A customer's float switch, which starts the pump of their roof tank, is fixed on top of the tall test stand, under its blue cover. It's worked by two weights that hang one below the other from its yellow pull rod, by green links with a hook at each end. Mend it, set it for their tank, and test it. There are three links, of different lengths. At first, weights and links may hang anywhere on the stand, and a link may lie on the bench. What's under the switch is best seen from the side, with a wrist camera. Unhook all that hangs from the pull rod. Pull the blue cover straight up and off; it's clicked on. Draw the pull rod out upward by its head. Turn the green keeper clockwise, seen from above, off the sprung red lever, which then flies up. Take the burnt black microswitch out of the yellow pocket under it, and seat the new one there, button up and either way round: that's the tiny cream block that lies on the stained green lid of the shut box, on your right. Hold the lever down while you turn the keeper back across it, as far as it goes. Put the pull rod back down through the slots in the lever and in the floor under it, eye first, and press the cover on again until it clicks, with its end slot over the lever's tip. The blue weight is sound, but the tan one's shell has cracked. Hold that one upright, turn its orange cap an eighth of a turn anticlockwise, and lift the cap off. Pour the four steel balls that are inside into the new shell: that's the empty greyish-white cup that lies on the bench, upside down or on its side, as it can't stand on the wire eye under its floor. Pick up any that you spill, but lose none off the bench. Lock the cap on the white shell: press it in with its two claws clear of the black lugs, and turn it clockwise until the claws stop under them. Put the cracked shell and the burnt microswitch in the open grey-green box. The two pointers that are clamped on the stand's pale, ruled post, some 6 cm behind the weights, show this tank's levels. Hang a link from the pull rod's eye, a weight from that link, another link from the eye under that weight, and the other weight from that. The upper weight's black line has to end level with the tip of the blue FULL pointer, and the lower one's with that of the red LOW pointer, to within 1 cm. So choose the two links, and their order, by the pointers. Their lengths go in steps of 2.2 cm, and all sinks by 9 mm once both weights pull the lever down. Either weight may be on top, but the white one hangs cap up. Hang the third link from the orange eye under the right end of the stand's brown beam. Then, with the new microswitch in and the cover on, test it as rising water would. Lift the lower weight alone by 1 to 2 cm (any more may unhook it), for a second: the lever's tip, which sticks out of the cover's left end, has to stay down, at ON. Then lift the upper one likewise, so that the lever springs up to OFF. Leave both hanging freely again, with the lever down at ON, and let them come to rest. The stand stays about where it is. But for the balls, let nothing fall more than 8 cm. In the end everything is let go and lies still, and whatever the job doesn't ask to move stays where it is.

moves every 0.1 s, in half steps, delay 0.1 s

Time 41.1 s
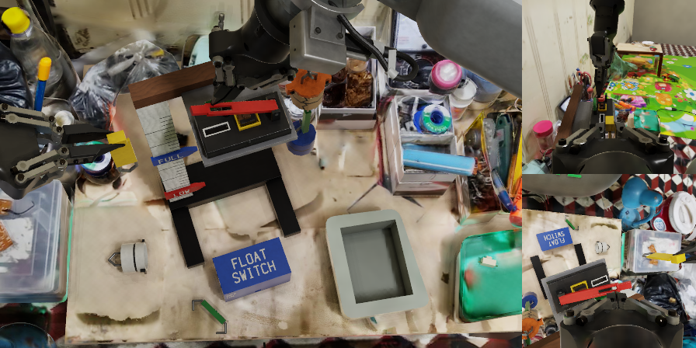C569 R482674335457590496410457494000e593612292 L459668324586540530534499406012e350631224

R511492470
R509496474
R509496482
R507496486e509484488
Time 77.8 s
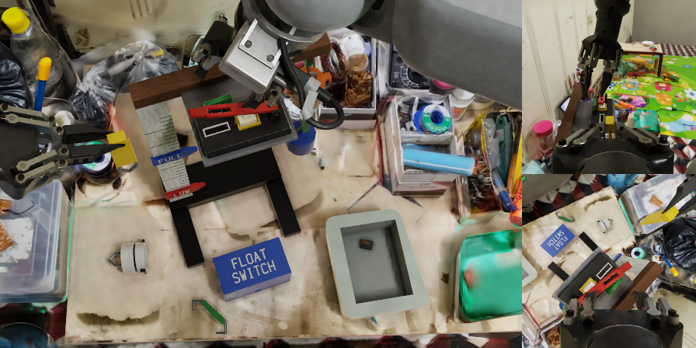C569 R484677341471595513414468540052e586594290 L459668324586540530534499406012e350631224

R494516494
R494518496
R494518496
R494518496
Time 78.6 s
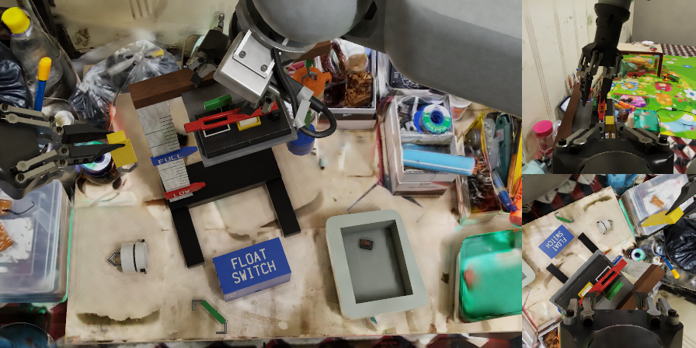C569 R483680341471595513414468540052e586595291 L459668324586540530534499406012e350631224

R498506496
R500504498
hold
hold
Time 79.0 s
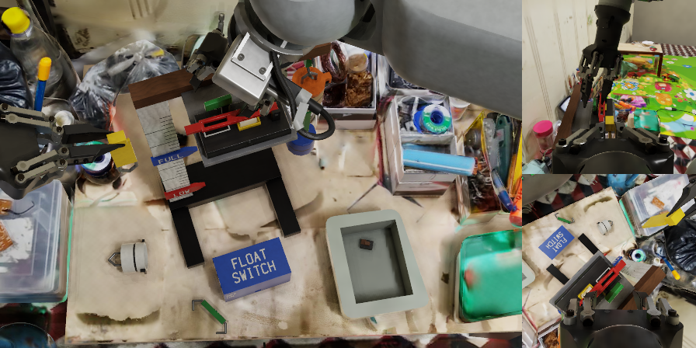C569 R483680340471595513414468540052e586595291 L459668324586540530534499406012e350631224

hold
R508504492500488498483
R515506487500476498483
R514504491500472500488
R510500498500470500500
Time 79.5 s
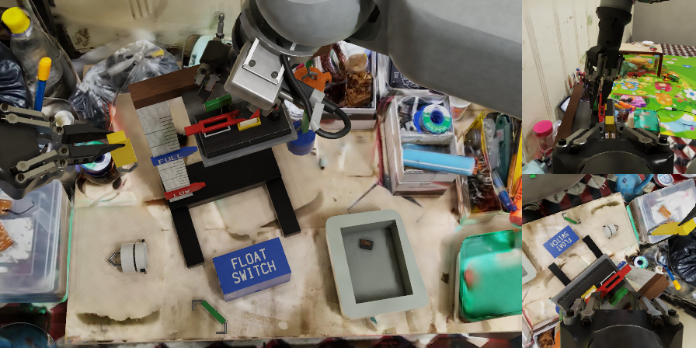C569 R484681338470595508409468526036e587596291 L459668324586540530534499406012e350631224

R512500503500470500500
R512500505500470500500e504522506
R512500507500470500500e504524508
R512498507500470500500
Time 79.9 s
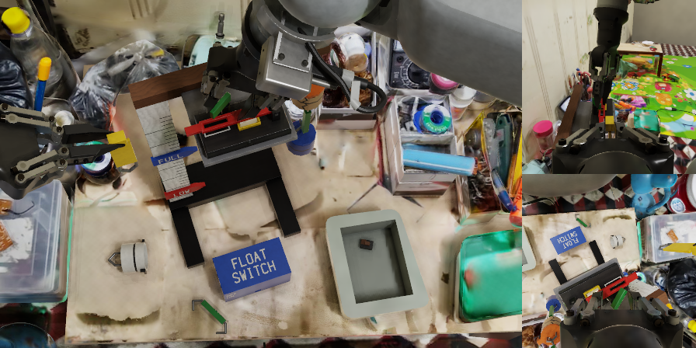C569 R485681337468595500405468503035e587599292 L459668324586540530534499406012e350631224

R516498505500474498500
R518500503502478498500
R520500503502490500500
R524500503
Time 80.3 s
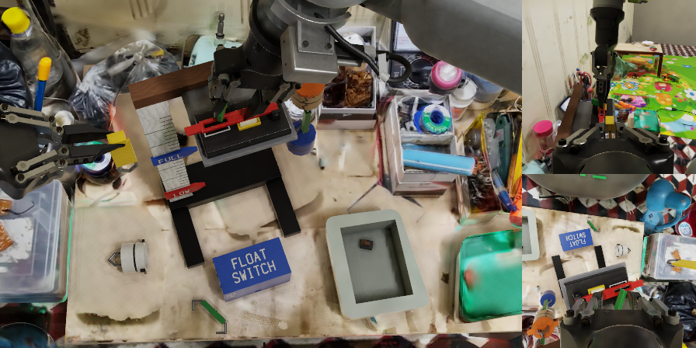C569 R487681336469595495406468488035e588601292 L459668324586540530534499406012e350631224

R520484505
R512470505e506500496
R504456508e502494496
R498450510
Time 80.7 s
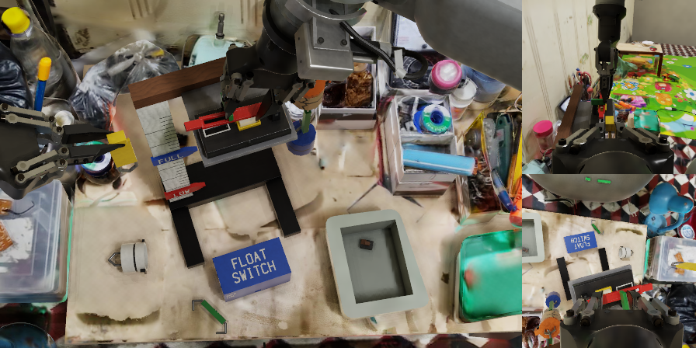C569 R490679335470595494406469488035e589601291 L459668324586540530534499406012e350631224

R498466510
R498480508
R500490506
R500490506
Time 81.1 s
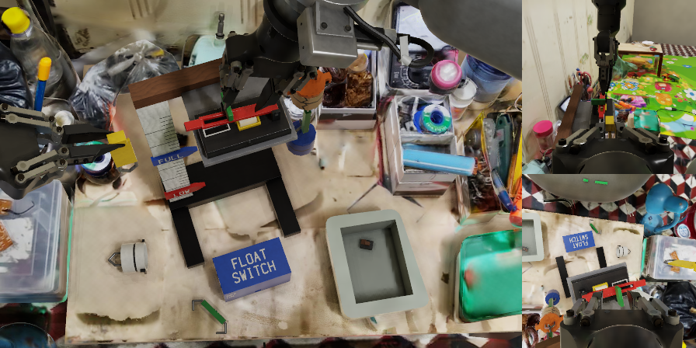C569 R490675336469595495406469488035e590600291 L459668324586540530534499406012e350631224

R500490506
R500490506
R500490506
R498492504
R500494502
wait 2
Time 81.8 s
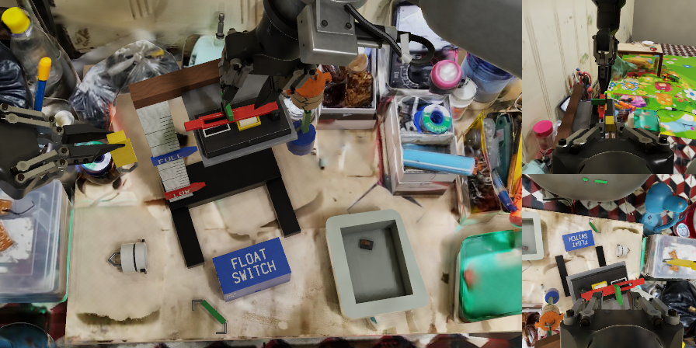C569 R490674336469595496406468488035e590600290 L459668324586540530534499406012e350631225

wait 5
R509522482490508502500 L526484507500502500490
R518544463482518505500 L549470514502504500490
R519542471486514503500 L540472510
R517538471486512503509 L538474510500502498490
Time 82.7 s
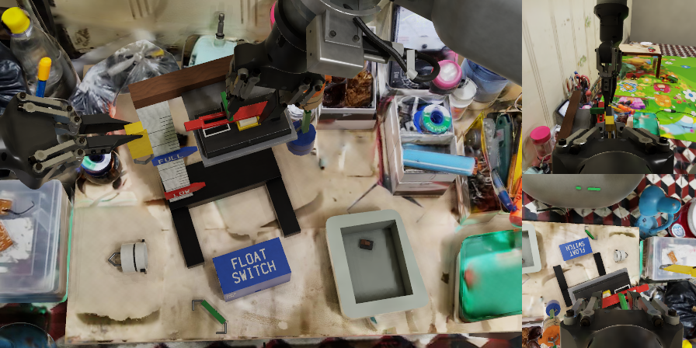C569 R492679332466594491406466498035e593602289 L466664326587540529532500405012e351633231

R514538467484514505509 L551468516500502498490
R522550461480516505506 L561458519
R524554457478520505506 L555462526
R524558455476522505505 L550462536
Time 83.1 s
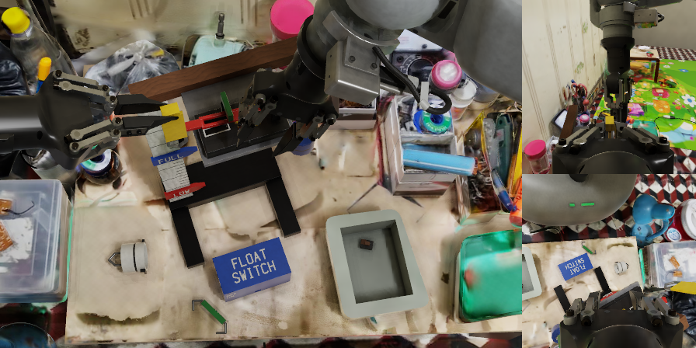C569 R495685326461591485408463512043e598606287 L476659329587540528531499405012e353635239

R520548463482516505500 L537472532
R518550467482518505506e531544481 L523482527502496498490
R518558465478522507505e531552479 L517492525
R515548471482516505500 L513494515
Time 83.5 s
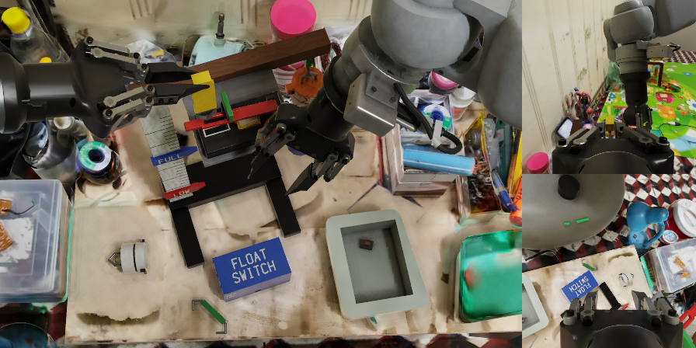C569 R498695319455586478413462530050e604613283 L483654335587539529532500405012e356637248

R513550477484516505506 L506510510
R511562476480520507505 L502528506
R515558477480516503500 L502530504
R511556486482516503505 L502514502
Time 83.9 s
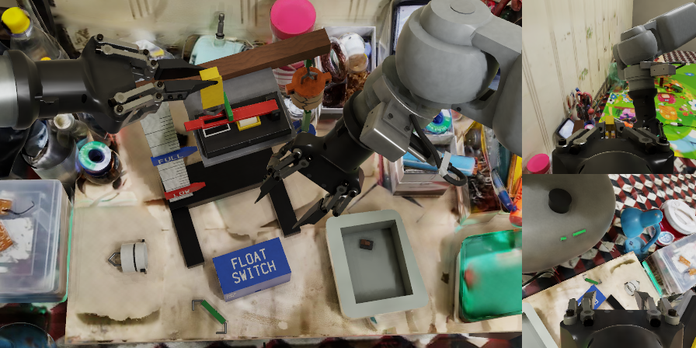C569 R501707313448580472419464547056e608622280 L484658336587539529532500405012e357638250

R504566490480520505505e508550492 Le498484500
R511566488480518503500e508550492 Le496480498
R504558498482518505505 L496502502
R498562508484520507505
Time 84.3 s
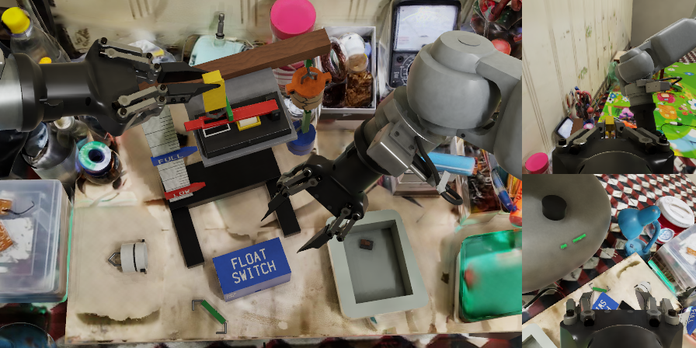C569 R501718312440574470428467561061e609630279 L484658337587539529532500405012e357636250

R502572502482518505500
R502572502482516503505
R500574506482518505500
R498574504480516505500e486558503
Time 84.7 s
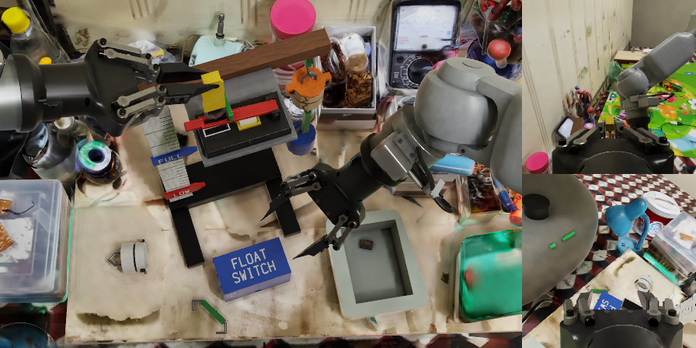C569 R501730313434568469437472572067e608636280 L484658337587539529532500405012e356636250

R500576504480516503505e484564503 Le498486500
R493570512482518505505 Le498484500
R495566512484518505500
R498572508482518505505
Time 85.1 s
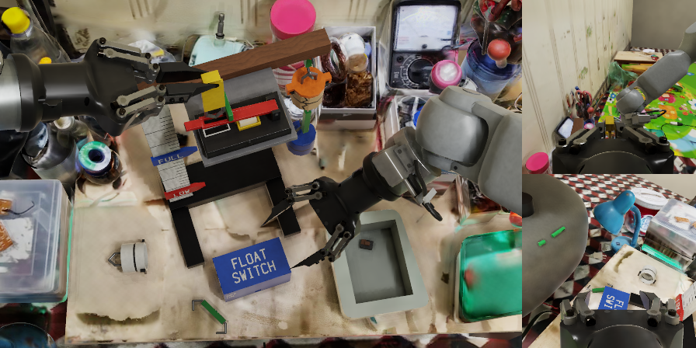C569 R500745315427561469449482584072e604649281 L484658337587539529532500405012e356634250

R498574506482518505500
R498572504484516503500e474564495
R498546502490510502500e484548491
R496532506492508504505
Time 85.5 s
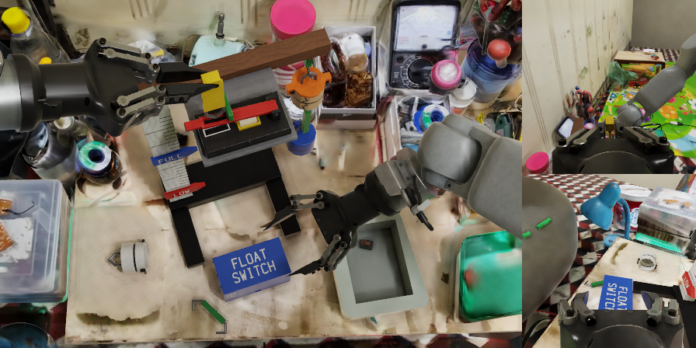C569 R500758315422555470459490590076e599658281 L484658337587539530532500405012e356634250

R496530510492508504505
R498538502490508502500 Le498486500
R496530500492506502500 Le498484500
R496524500496504502500e490530490
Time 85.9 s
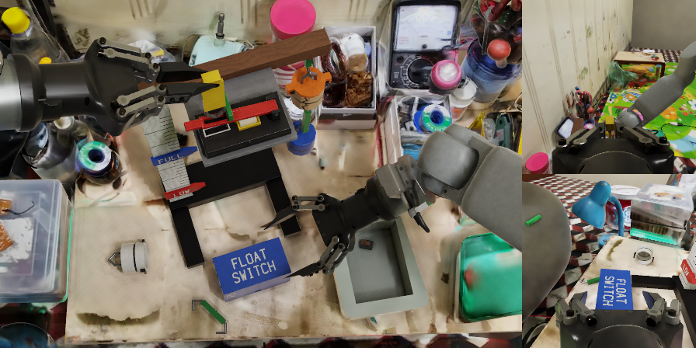C569 R500763317419552472464495593080e597664281 L484658337587539530532500405012e356633250

R498520500496504502500e493528488
R496514502496506502500
R496512502
R496514498496502500500
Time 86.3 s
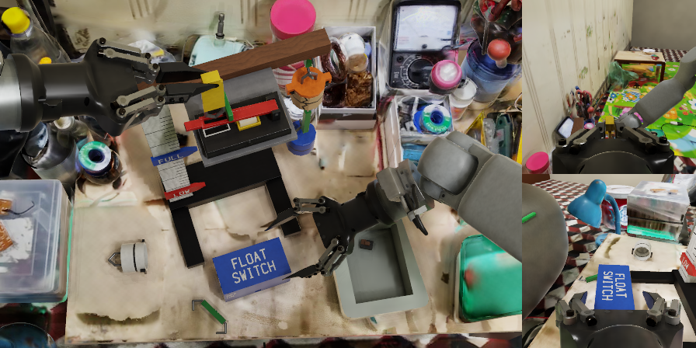C569 R500766318418550473467496594080e595668279 L484658337587539530532500405012e356632250

R496514500496502502500
R498514500496502502500
R498510498e496516492
R498506496e500512490
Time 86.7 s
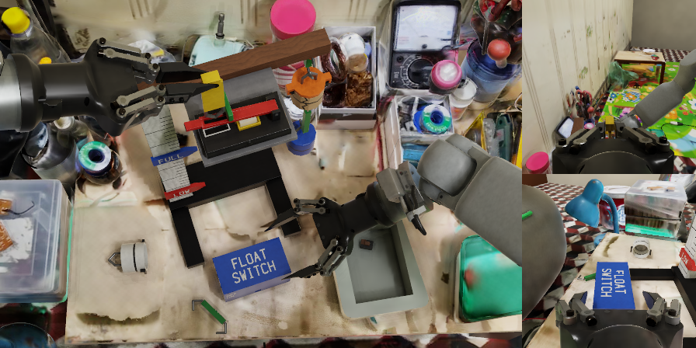C569 R500768318417549473468498595080e594669279 L484658337587539530532500405012e356632250

R496502498
hold
R498504496
R498504496
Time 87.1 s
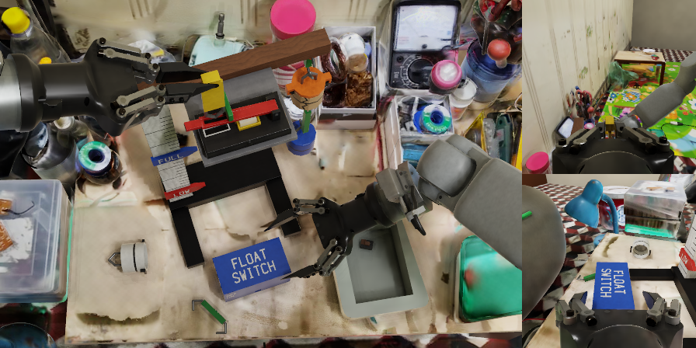C569 R500768318417549473468498595080e594671279 L484658337587539530532500405012e356632250

hold
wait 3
R496504498 L500502500
R492508498 L498504500
R488510495 L498520500
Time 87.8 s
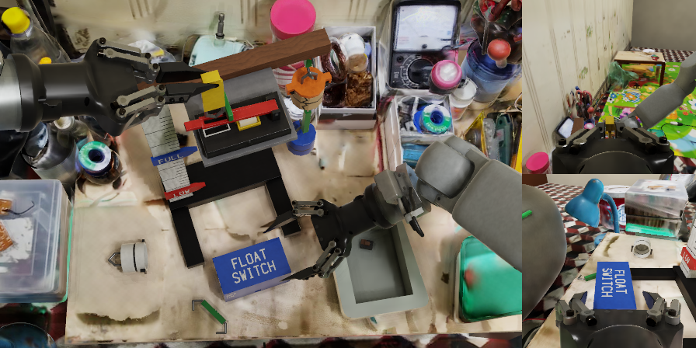C569 R499769317417549473468498595080e593671279 L484658337587539530532500405012e356632250

R488512495 L498534500
R486514493 L500544498
R486514493 L498542500
R484516491e492520492 L500542500
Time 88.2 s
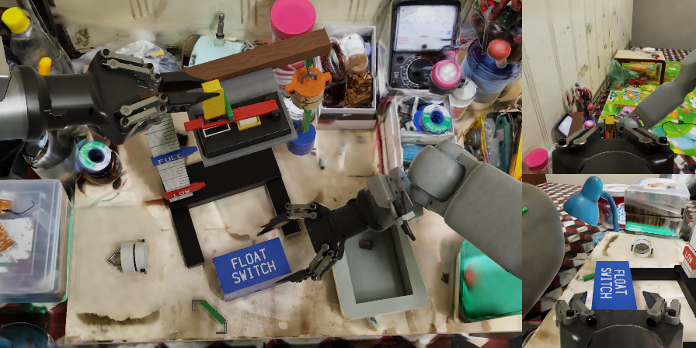C569 R496771317417549473468498595080e591673279 L484665337587539530532500405012e356634250

R484518491e490522490 L500542500
R480512497 L500540500
R484508499 L500534500
R486510497 L500528500
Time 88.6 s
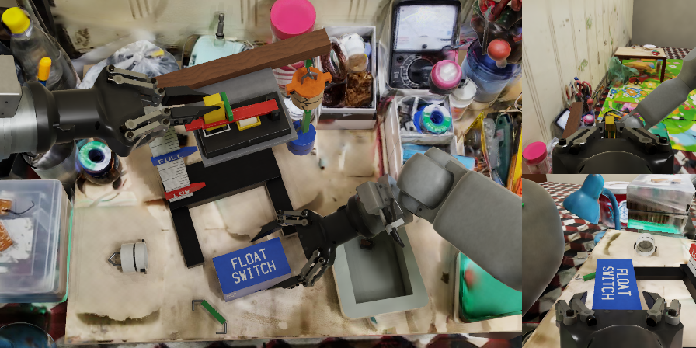C569 R493774315417549473468498595080e589676278 L484672337587539530532500405012e356635250

R492508498 L500518500
R494506498 L500516500
R496506498 L502516500
R494506498 L500516500
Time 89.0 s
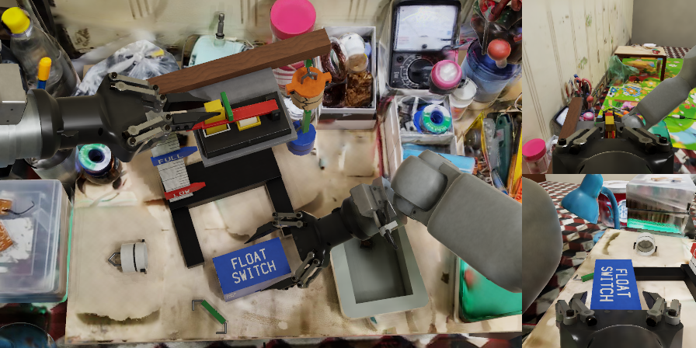C569 R492776315417549473468498595080e588678278 L484675337587539530532500405012e356636250

R494504498e498512490 L500514500
R494504496e498512490 L500514500
R492502500 L500516500
R494502502 L502514500
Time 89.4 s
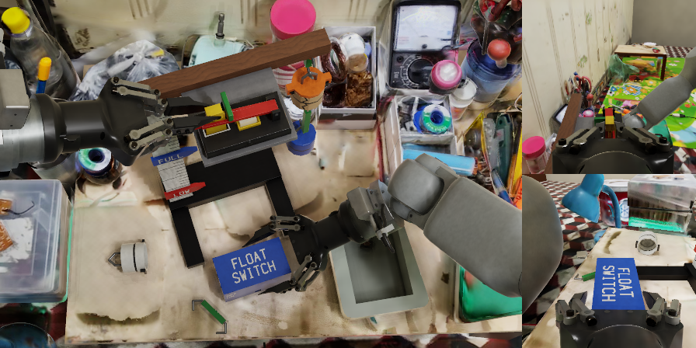C569 R491777314417549473468499595080e587679277 L484678337587539530532500405012e356636250

R496502500 L502508500
L500504500
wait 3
L500500500
L500500500500500500519
L500500500500500500519
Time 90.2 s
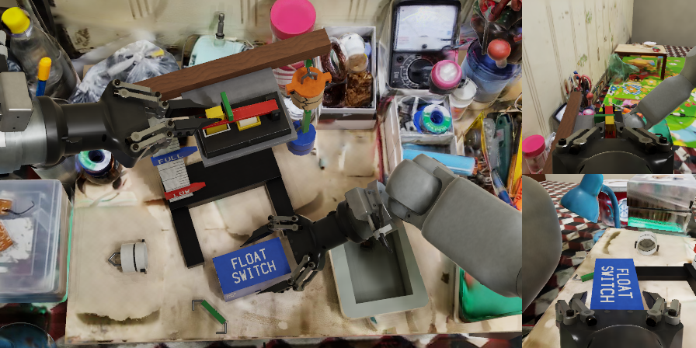C569 R490777314417549473468498595080e587679277 L484679337587539530532500405014e357637250

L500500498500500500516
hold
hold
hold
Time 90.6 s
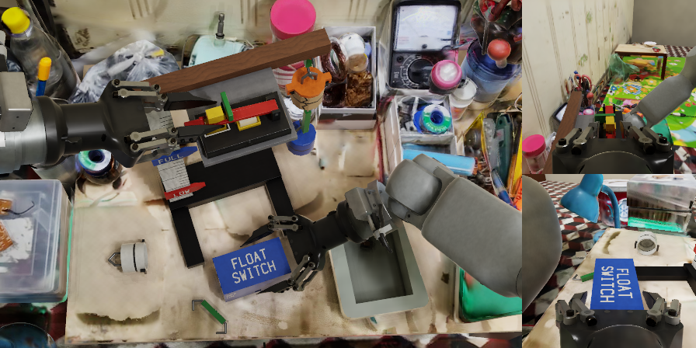C569 R490777314417549473468498595080e587679277 L484679337587539530532500405030e357637250

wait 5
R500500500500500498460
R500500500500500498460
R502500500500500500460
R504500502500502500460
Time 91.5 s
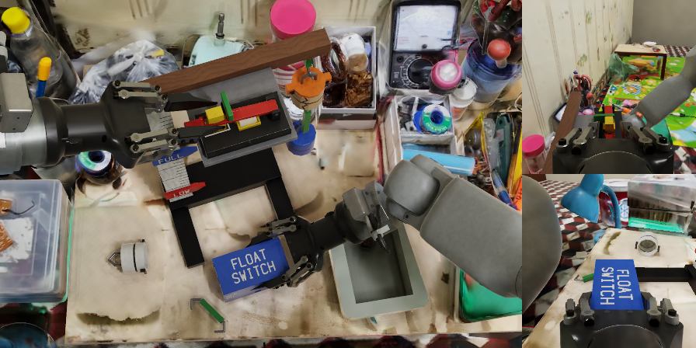C569 R489777314417549473468498595061e587679277 L484679337587539530532500405030e357637250

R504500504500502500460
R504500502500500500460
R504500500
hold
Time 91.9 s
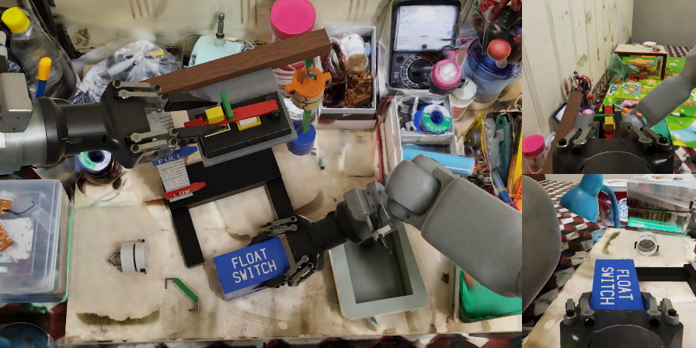C569 R490777314417549473468498595061e587679277 L484679337587539530532500405030e356637250

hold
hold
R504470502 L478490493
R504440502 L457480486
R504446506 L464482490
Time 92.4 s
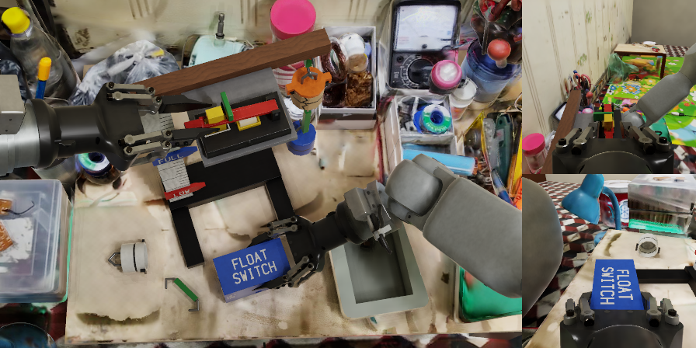C569 R490774313417549473468499595061e589678276 L481678335587539530532500405030e355636247

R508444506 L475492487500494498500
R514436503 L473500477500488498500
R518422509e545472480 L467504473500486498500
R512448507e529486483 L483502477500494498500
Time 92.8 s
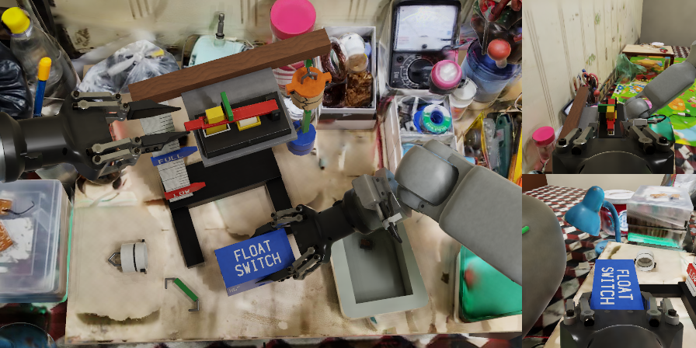C569 R492760314418550472468499595061e597671275 L472676332585538537540500408030e352633237

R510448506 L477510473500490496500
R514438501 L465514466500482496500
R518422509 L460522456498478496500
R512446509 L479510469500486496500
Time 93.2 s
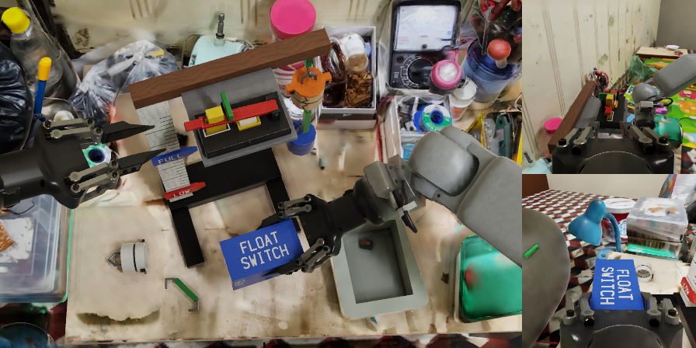C569 R494749314417549473468499595061e603666272 L465678327581535548551501414030e350630224

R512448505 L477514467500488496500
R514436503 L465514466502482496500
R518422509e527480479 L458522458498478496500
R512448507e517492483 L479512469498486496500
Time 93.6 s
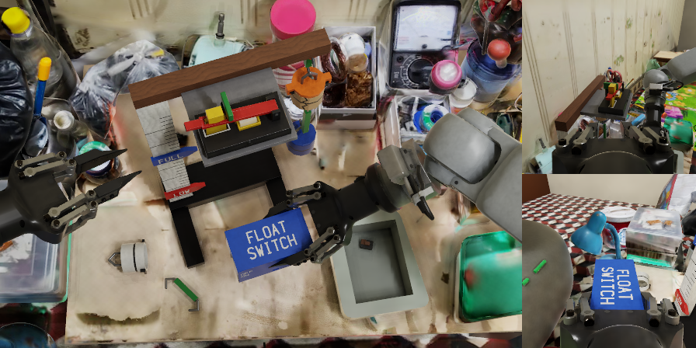C569 R497737315418549472468499595061e608661270 L458681321574533558562500421030e349626213

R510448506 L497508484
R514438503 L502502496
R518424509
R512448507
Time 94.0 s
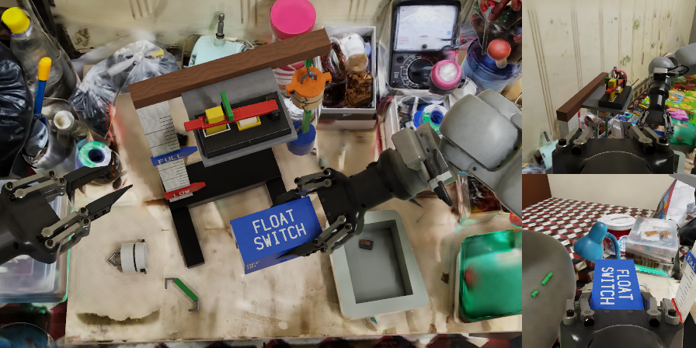C569 R499725315417549473468499595061e611658267 L457682319574533559563499422030e350624209

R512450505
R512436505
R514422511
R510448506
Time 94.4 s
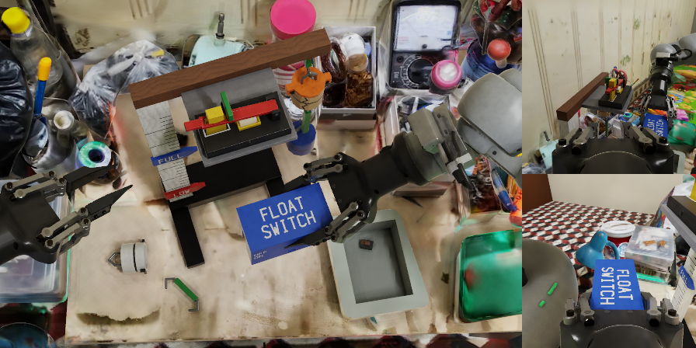C569 R501714316417549473468499595061e614653266 L457682319574533559563499422030e350624209

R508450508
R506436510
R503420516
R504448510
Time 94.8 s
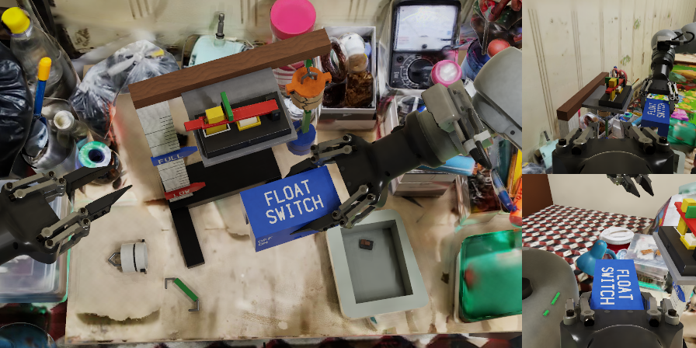C569 R502702317417549473468499595061e616649266 L457682319574533559563499422030e350624209

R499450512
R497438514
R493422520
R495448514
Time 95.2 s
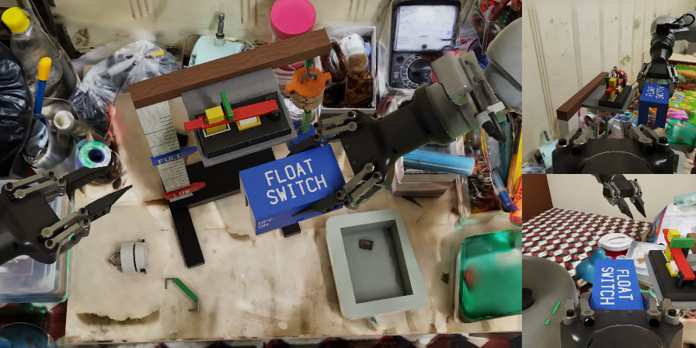C569 R502691319417549473468499595061e616646267 L457682319574533559563499422030e350624209

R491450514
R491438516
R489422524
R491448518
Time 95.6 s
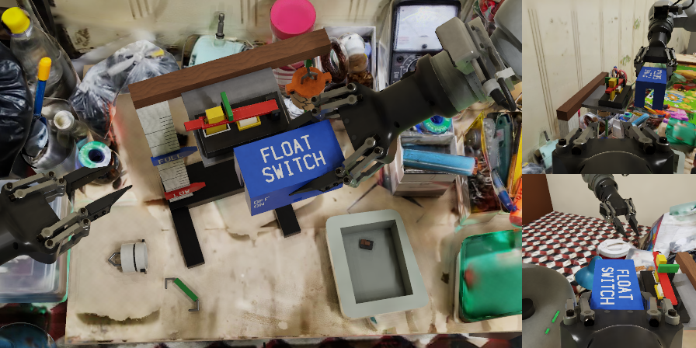C569 R501681322417549473468499595061e615644269 L457682319574533559563499422030e350624209

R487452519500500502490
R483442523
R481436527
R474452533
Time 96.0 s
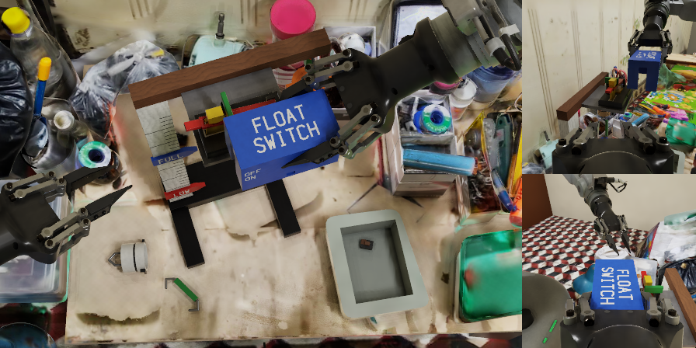C569 R498670325417549472468499595061e612641274 L457682319574533559563499422030e350624209

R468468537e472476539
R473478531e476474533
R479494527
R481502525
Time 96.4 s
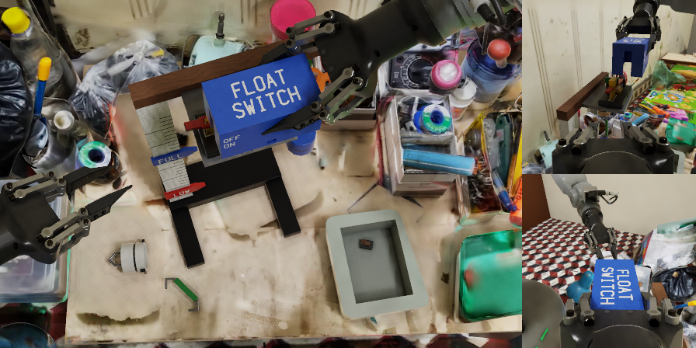C569 R493664332417549473468499595061e607638280 L457682319574533559563499422030e350624209

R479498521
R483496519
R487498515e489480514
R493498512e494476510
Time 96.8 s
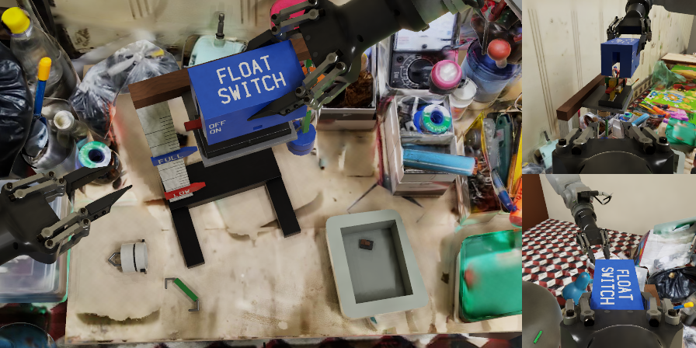C569 R489664335417548472468499595061e604637284 L457682319574533559563499422030e350624209

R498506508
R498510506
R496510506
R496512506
